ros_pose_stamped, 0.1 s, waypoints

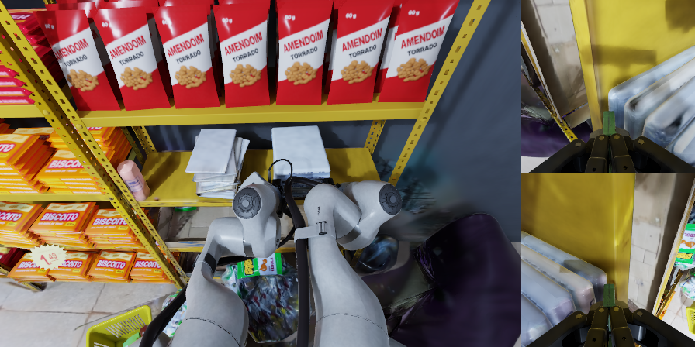R 456 -264 17, 60 24 -76, -79 7 -61, 0. L 463 -142 21, 56 -34 -76, 79 -6 61, 0. Camera -62 -47 752, 66 -3 -75, -8 -100 -3
right_pose: {position: {x: 0.4559, y: -0.2639, z: 0.0174}, orientation: {x: -0.666, y: 0.660, z: -0.140, w: 0.316}}
right_gripper: {position: 0.0000}
left_pose: {position: {x: 0.4626, y: -0.1418, z: 0.0210}, orientation: {x: 0.719, y: 0.601, z: 0.113, w: 0.330}}
left_gripper: {position: 0.0002}

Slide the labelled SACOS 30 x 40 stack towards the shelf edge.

right_pose: {position: {x: 0.4689, y: -0.2665, z: 0.0182}, orientation: {x: -0.667, y: 0.660, z: -0.140, w: 0.317}}
right_gripper: {position: 0.0004}
left_pose: {position: {x: 0.4763, y: -0.1450, z: 0.0209}, orientation: {x: 0.719, y: 0.601, z: 0.115, w: 0.331}}
left_gripper: {position: 0.0004}
